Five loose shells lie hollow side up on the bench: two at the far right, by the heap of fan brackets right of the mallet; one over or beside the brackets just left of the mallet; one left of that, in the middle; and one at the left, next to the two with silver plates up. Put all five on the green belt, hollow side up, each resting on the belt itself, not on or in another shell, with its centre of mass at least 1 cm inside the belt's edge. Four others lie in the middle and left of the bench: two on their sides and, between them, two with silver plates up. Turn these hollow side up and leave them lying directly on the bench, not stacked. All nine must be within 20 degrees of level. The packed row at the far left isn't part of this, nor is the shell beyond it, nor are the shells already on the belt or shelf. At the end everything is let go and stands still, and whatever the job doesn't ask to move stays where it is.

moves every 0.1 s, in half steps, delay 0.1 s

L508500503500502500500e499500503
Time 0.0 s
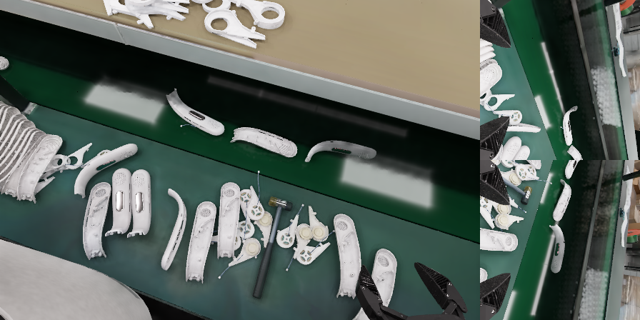C566 R565638262497558581600500504093e496619170 L358637333555558560574500432093e353619219

L526498511503510501500e494504511
L557494522507522501500e488506524
L586492530512534502500e485510538
L611492528512544504500e479510550
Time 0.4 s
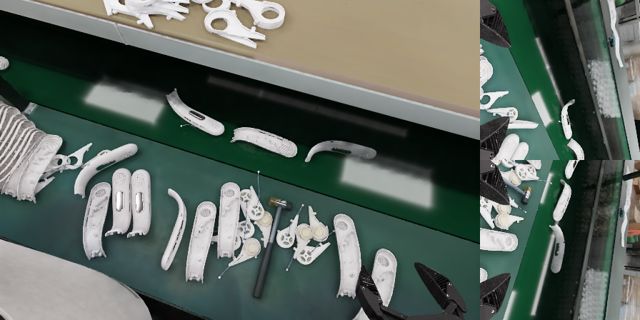C566 R565638262497558581600500504093e496619170 L366636336560557556566503425093e351619222

L633490524515554505500e475510560
L648492513516562507500e472508570
L656498497516566508500e473504576
L659504477518572512500e471500579
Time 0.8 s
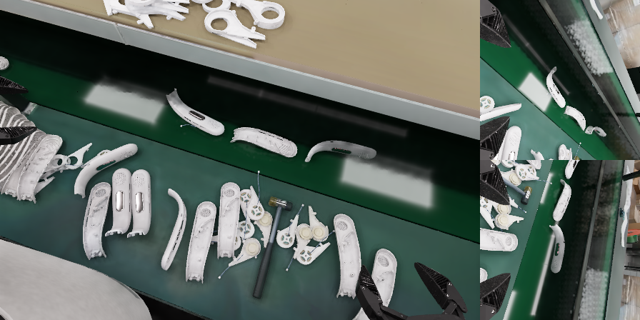C566 R565638262497558581600500504093e496619170 L392634339575555536533515407093e346621234

L654514453517576515500e471494583
L637526434516578519500e472488585
L617540416515580522500e471482583
L590554403513580523500e472476580
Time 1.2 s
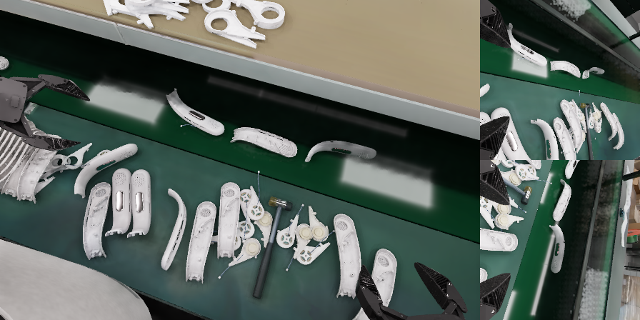C566 R565638262497558581600500504093e496619170 L421637329578562501479528406093e341619250

L558568392512576525500e472470574
L525576391511574528500e473466567
L494580390508572529500e476464564
L466582400506566530500e476462557
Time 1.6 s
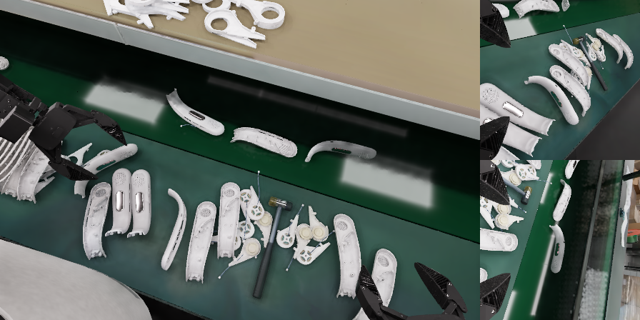C566 R565638262497558581600500504093e496619170 L430650308558576470430527434093e335613264

L443578409503560529500e476460548
L429570421501554528500e479460543
L422560435500546526500e482462535
L422550447498538522500e483466528
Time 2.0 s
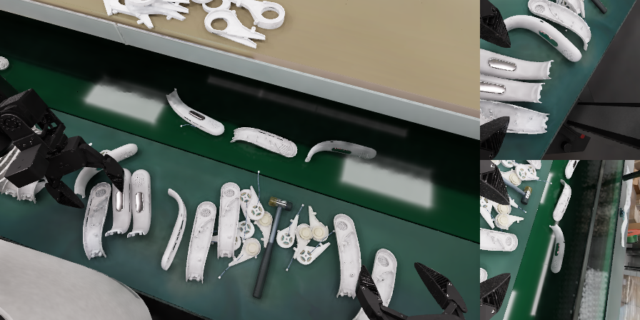C566 R565638262497558581600500504093e496619170 L419665291526585455406513469093e331606273

L430538460497530519500e487472520
L445528471497522514500e491480515
L465516484499512509500e495488509
L484506493500504504500e497494503
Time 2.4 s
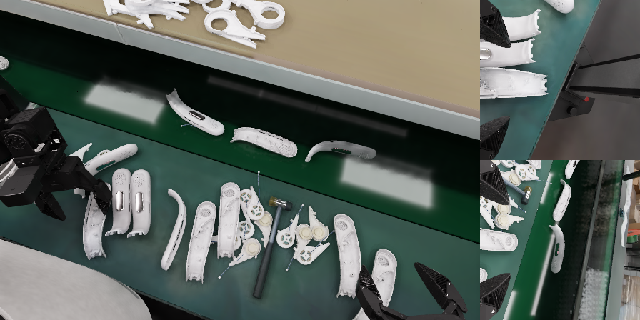C566 R565638262497558581600500504093e496619170 L407672283508587450401501487093e328601277

L496502500
hold
hold
hold
L502504499500500500474
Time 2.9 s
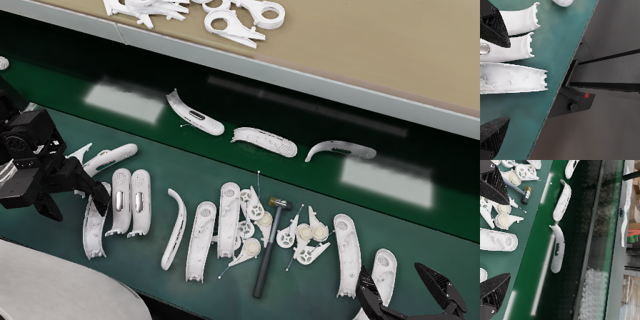C566 R565638262497558581600500504093e496619170 L406672283506587450401500488093e328600278

L506508500500500500474
L508510499500500500478
L508510499500500500491e502488521
L504516498e499484524
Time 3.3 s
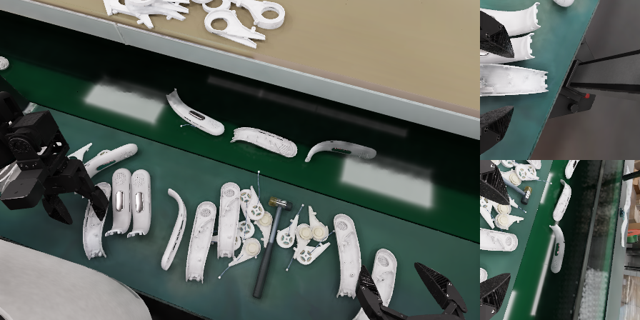C566 R565638262497558581600500504093e496619170 L407674283506587450401500488068e329601278

L496522502
L497526499
L502524499
L502524499e505500511
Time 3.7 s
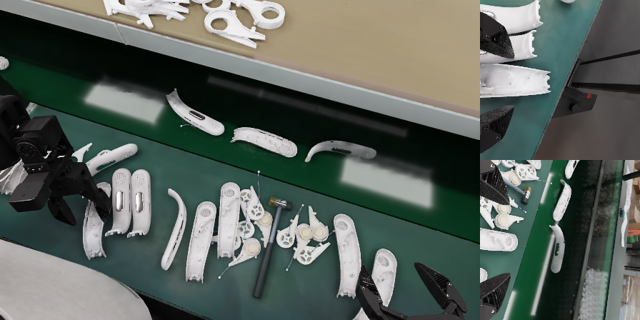C566 R565638262497558581600500504093e496619170 L407678283505587451401500488067e329600280

L502524499e505498513
L498520501
L500514500
L502506499499500498469
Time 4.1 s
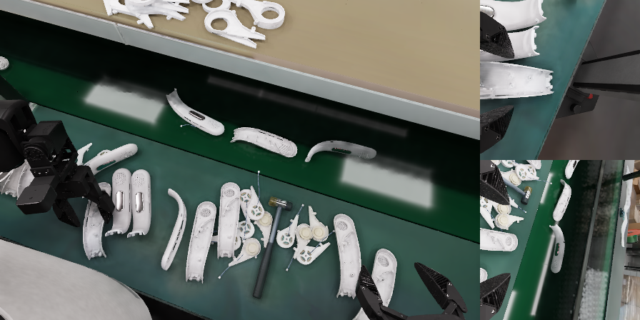C566 R565638262497558581600500504093e496619170 L407682283505587450401500488067e330600281

L502502499500500500469
L502500499500500500475
L502500499500500500489
L502500499500500500489
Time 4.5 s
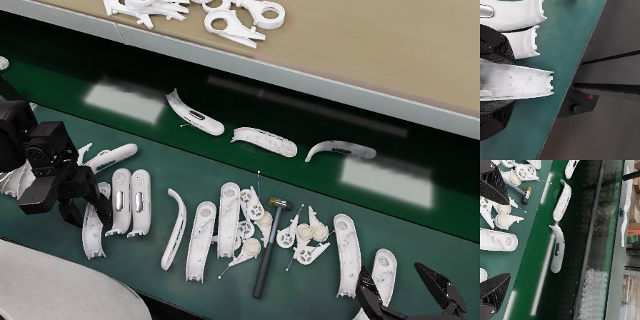C566 R565638262497558581600500504093e496619170 L407682283506587450401500488048e330600282

L502500499500500500489
L502490499
L500478500
L498470501e488476513
L498468505e489472515
L499470503
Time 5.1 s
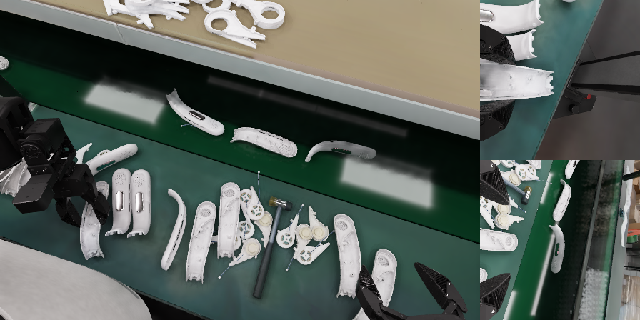C566 R565638262497558581600500504093e496619170 L407678283506586450401500488048e329598283

L498470501
L498470501
L500470504
L500470504
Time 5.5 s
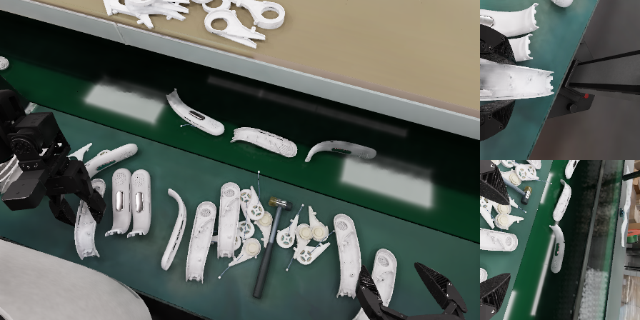C566 R565638262497558581600500504093e496619170 L407673282506586450401500488048e328595284

L500468504e490474513
L498468505e490470513
L497470503
L498470501
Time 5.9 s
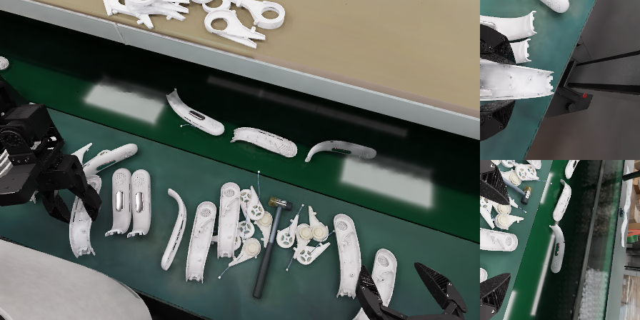C566 R565638262497558581600500504093e496619170 L407666283506586450401500488048e326590286

L499470503
L500470504
L500470504
L499468503
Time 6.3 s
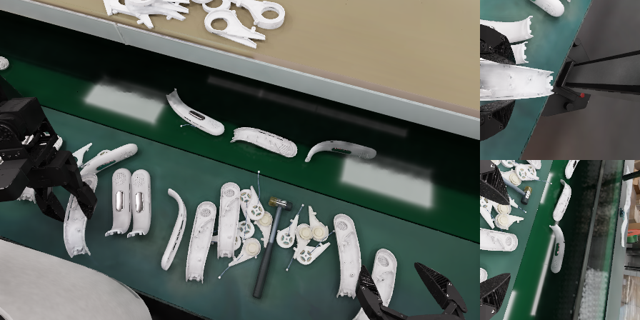C566 R565638262497558581600500504093e496619170 L407661283506586450401500488048e325588286

L499468503e493472509
L499480503e495478509
L497494503
hold
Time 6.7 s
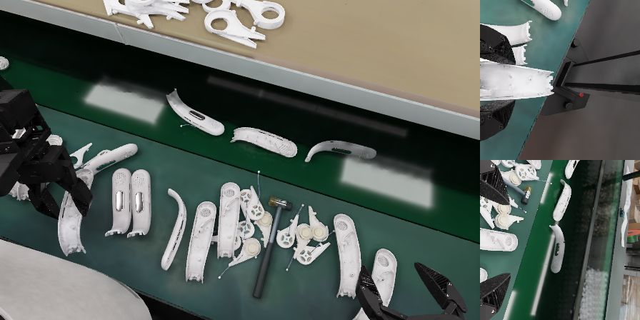C566 R565638262497558581600500504093e496619170 L407656283506587450401500488048e324584288

hold
hold
L510504513502496499490e503506501
L532516547506484498490e515524505
L562532594511468495490e532550511
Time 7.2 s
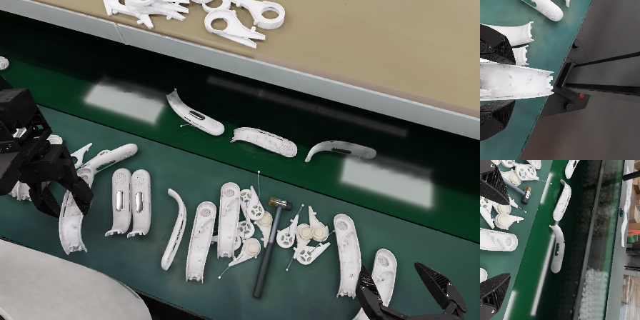C566 R565638262497558581600500504093e496619170 L408657285507587451401500486048e325586288

L587540635513452495490e552570516
L605542663512438493490e570582519
L615540676510430492490e587588518
L612536675503428492490e603586519
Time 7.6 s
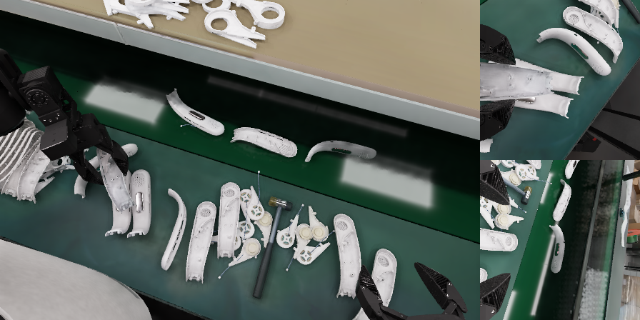C566 R565638262497558581600500504093e496619170 L426666313525590465413505452048e336599291

L605534658496428491490e613578517
L595536634493430492490e613564512
L583536602487438494490e609550508
L568532572485450495490e597538504
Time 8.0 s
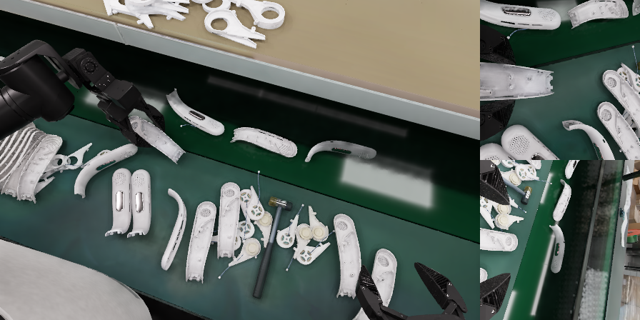C566 R565638262497558581600500504093e496619170 L445674343542589480447506416048e357613294

L552526548488462498490e576524501
L532516526491476499490e548514500
L516504508496490500490e522504500
L502500506
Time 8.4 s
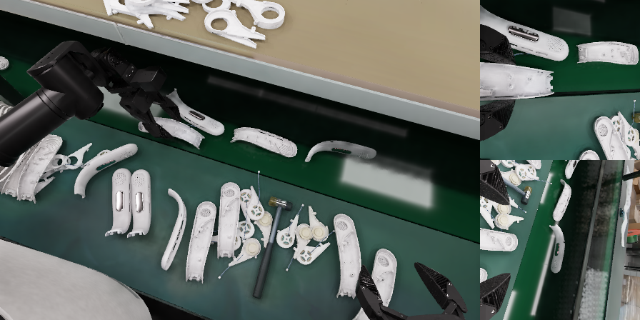C566 R565638262497558581600500504093e496619170 L454679351547587484468500405048e370618294

hold
hold
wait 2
L500510500
L500520500
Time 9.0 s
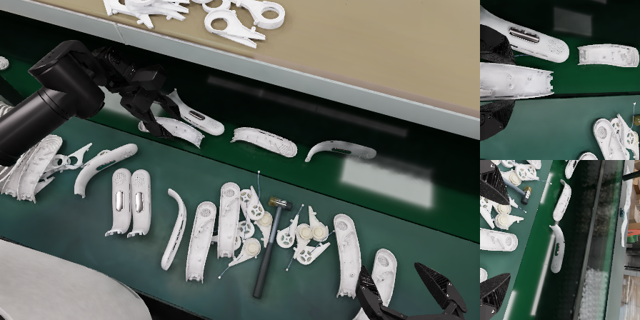C566 R565638262497558581600500504093e496619170 L454679351547587484468500405048e371618294

L500526500
L498526496
L500518496
L500514496
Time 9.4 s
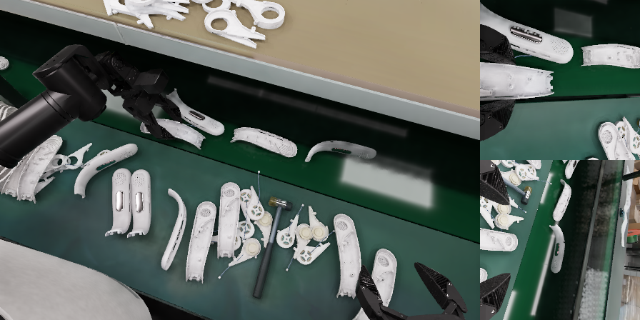C566 R565638262497558581600500504093e496619170 L453683352547587485468500405048e371618294

L501512497
L500510496499502498518
L500506496499502498518
L499502498500500500515
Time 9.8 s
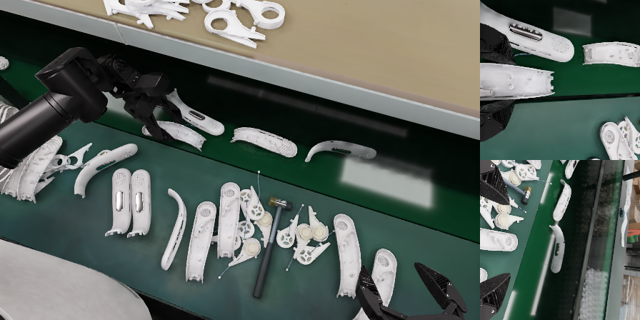C566 R565638262497558581600500504093e496619170 L454685351547587484468500405054e372618294

L499502498500498500506
hold
hold
hold
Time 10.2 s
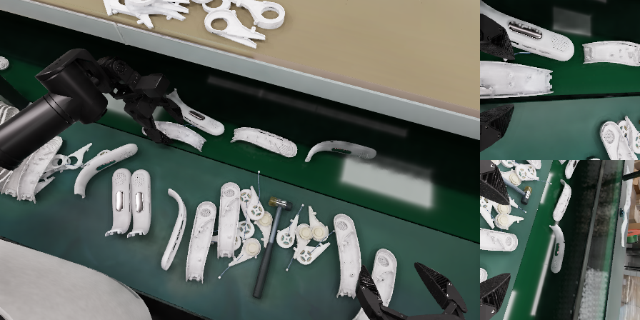C566 R565638262497558581600500504093e496619170 L454685351548587484468500405064e372619293

hold
L498488501
L498476501
L501480502
L501480502
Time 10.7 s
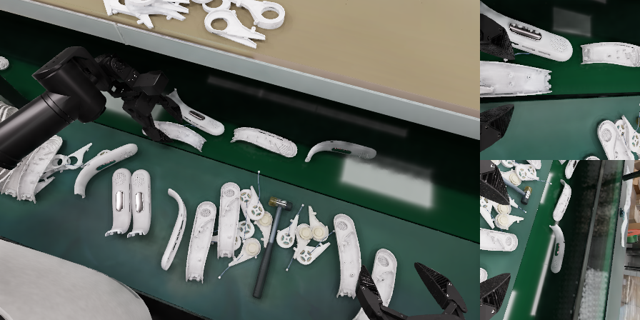C566 R565638262497558581600500504093e496619170 L454683351548586484468500405064e371618293

L498474501
L499480503
L499480503500500500521
L500476500500500500521
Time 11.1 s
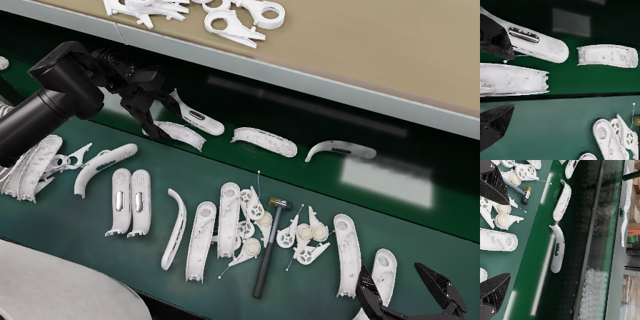C566 R565638262497558581600500504093e496619170 L454679351548586484468500405066e370618294

L502478504502502499516
L501490502501502502506
hold
hold
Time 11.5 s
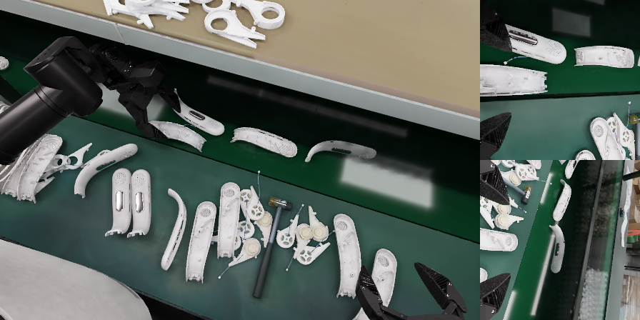C566 R565638262497558581600500504093e496619170 L454676351547587484468500405084e370617295

hold
hold
L512502487497506499500e503500501
L542504450494522496500e514500503
L581506396490544491500e531500507
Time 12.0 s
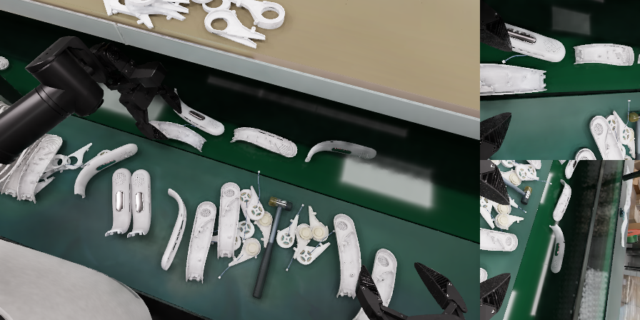C566 R565638262497558581600500504093e496619170 L455676349547586481464499407084e371617295

L605506345484562487500e546498512
L605504311481576486500e556496516
L586498292482584488500e564492519
L559494288482588488500e568488518
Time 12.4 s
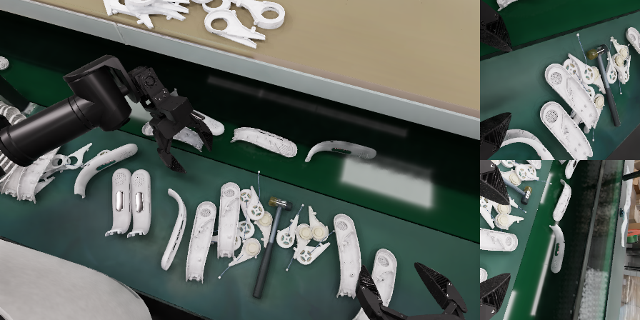C566 R565638262497558581600500504093e496619170 L475676317540578452427495432084e380617298

L526494299482588488500e568484518
L496496325484580492500e562482516
L474498357487570494500e555482512
L465500393490558496500e547484509
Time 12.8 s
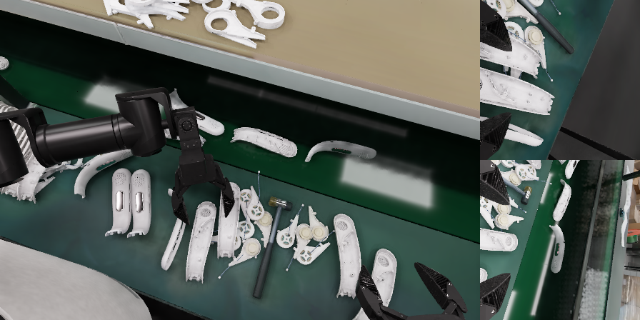C566 R565638262497558581600500504093e496619170 L479674279510568427401498485084e392614301

L466502427493544499500e535486505
L476504462497526499500e521492504
L490502485499510498500e507496501
hold
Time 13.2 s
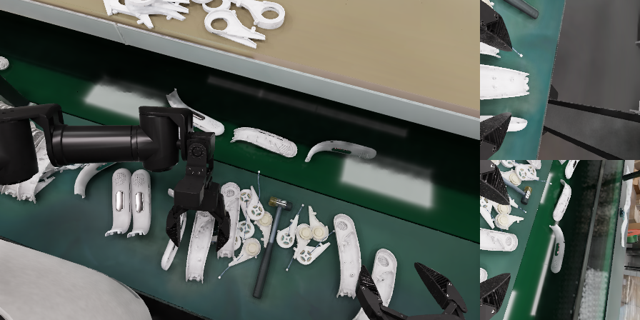C566 R565638262497558581600500504093e496619170 L474674266491564424401500512084e398612302

hold
hold
hold
L502504499500502500478
L502508499500504500478
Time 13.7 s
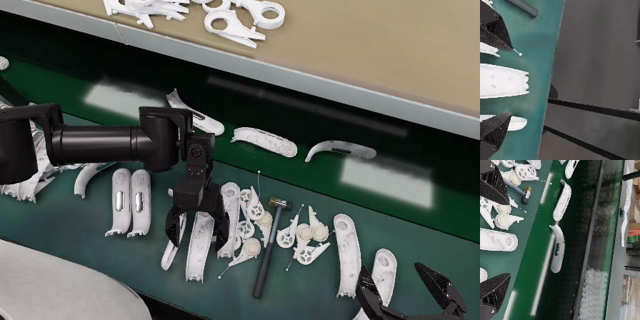C566 R565638262497558581600500504093e496619170 L474674265491564424401500512083e399611302

L502510499501504502482
L500510500501502502493e516478517
L500514500e515476520
L494524507
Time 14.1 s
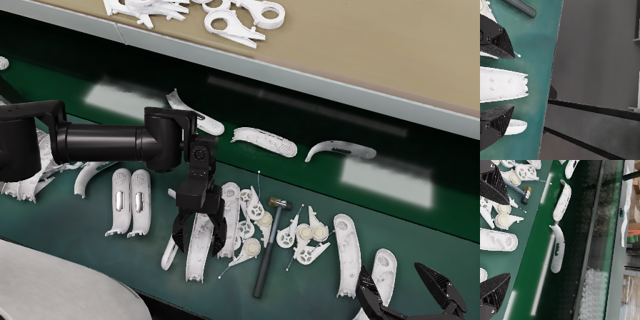C566 R565638262497558581600500504093e496619170 L474675265490564424401501514063e401610303

L496526502
L499522498
L499518498
L501514497e513490506
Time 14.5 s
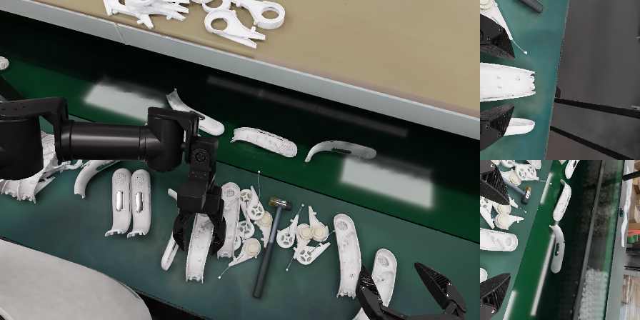C566 R565638262497558581600500504093e496619170 L474680266489565424401500514063e403609303

L501508497500500500471e511488506
L497504503501502502471
L498502501500502500478
L500502500500500500489
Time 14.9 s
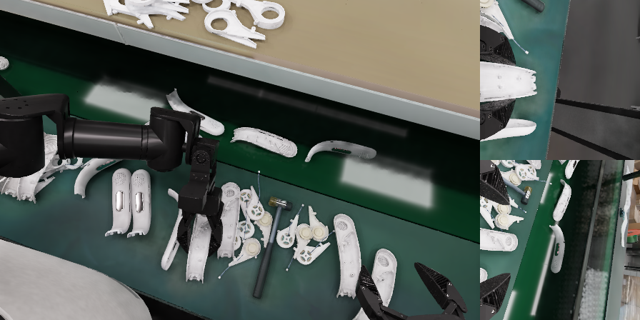C566 R565638262497558581600500504093e496619170 L474681265489564424401500514046e404608304

L500500500500500500489
L500500500500500500489
L500488500
L500476500
L500468500
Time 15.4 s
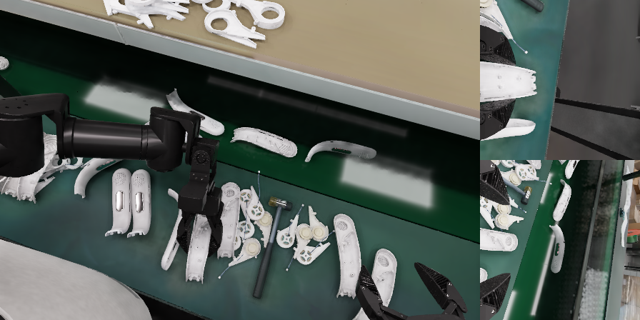C566 R565638262497558581600500504093e496619170 L474680265489564424401500514046e404607304

L501468502
L501468502e492478523
L501466502e495474524
L498470505
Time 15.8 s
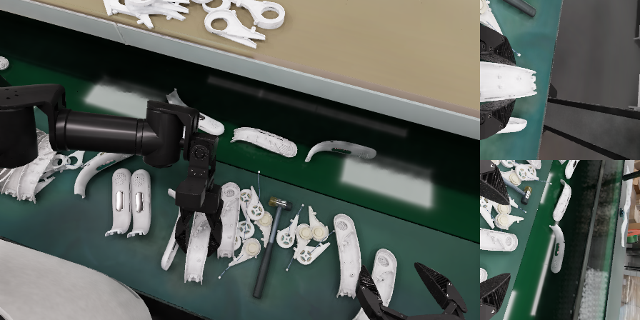C566 R565638262497558581600500504093e496619170 L474674265489564424401500514046e401605307

L499470503
L500470500
L500468500
L501478502
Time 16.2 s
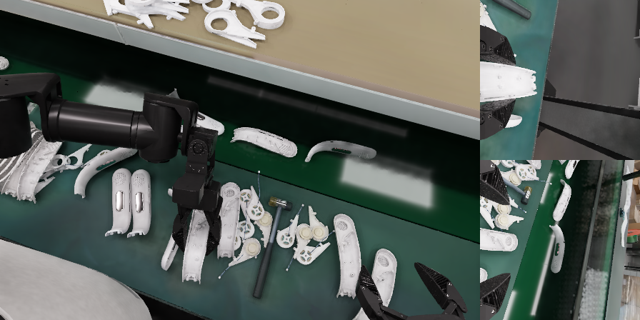C566 R565638262497558581600500504093e496619170 L474667265489564424401500514046e400601310

L502490504e501488508
hold
hold
hold
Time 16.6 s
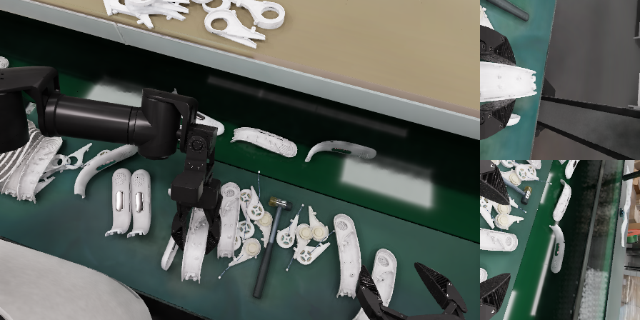C566 R565638262497558581600500504093e496619170 L474666265489564424401500514046e399600311

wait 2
L509496501499496498490e498500501
L531490507494482496490e491504499
L562478520488462492490e479512496
L587470544485444489490e465518495
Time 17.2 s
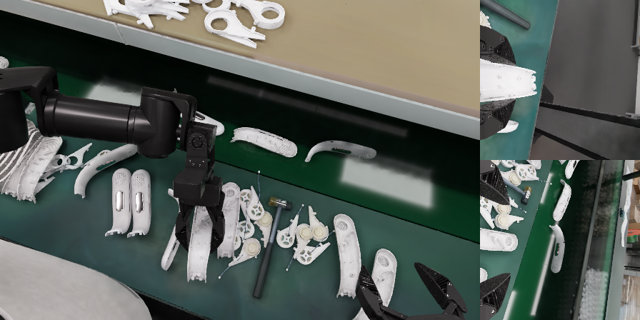C566 R565638262497558581600500504093e496619170 L479665266497562422400503505046e398601311

L603462577482428488490e456522492
L604460618480414489490e446524490
L590462664480404489490e436524487
L562472710482398492490e431524485
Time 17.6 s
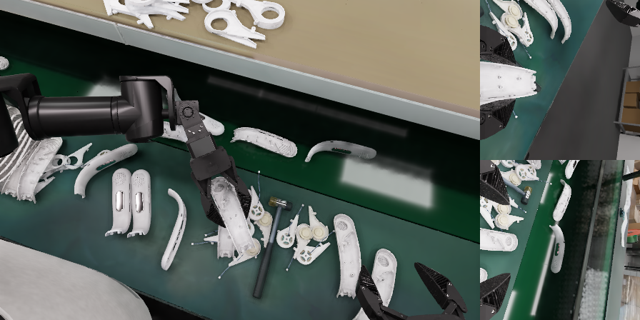C566 R565638262497558581600500504093e496619170 L499658285545551426413508452046e389605309

L519486749483394496490e427522480
L468502772486392502490e424518477
L411520780488394507490e421514476
L361532770490398513490e422510473
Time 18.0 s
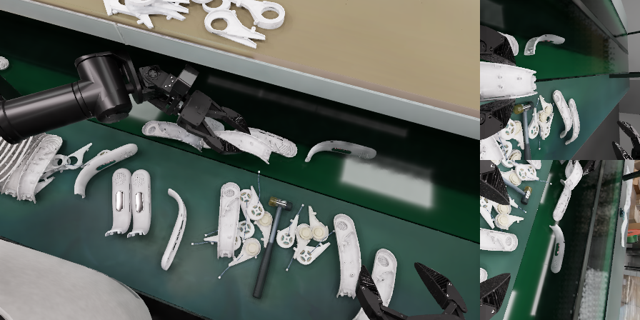C566 R565638262497558581600500504093e496619170 L501657336585545474470501405046e375608306

L319540746492404516490e426506472
L293540709492412518490e429502473
L284536670495422519490e436496474
L295528628497436519490e443494478
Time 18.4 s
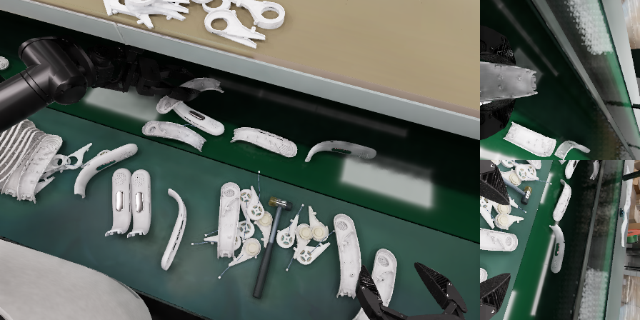C566 R565638262497558581600500504093e496619170 L464665383578556528536496407046e362609301

L323520591496450517490e456494481
L364514559496464512490e468494485
L420504532499478507490e479496491
L468500511501492502490e490498496
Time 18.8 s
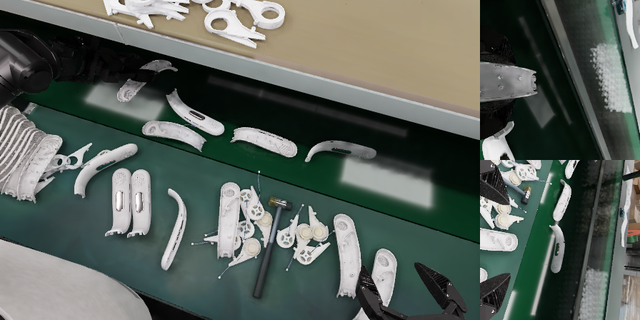C566 R565638262497558581600500504093e496619170 L432670400559564549564499424046e354608298

L496498500
hold
hold
hold
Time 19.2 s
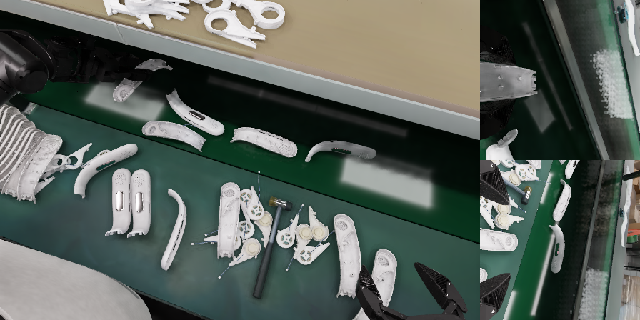C566 R565638262497558581600500504093e496619170 L430670401558564551566500425046e353608297

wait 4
L500510500
L500520500
L499530498
L502532495
L502532495
